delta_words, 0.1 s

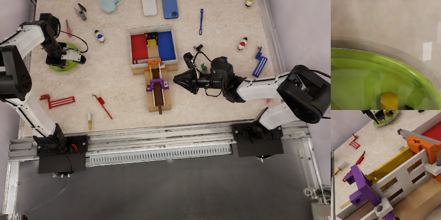R 43 802 358, -93 30 19, 32 48 81, 15. L -461 889 477, -13 99 1, -7 0 -100, 34. Camera 912, 0 96 28, 100 0 0

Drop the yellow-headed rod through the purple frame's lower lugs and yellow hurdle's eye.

R right 0 close 1 L close 33
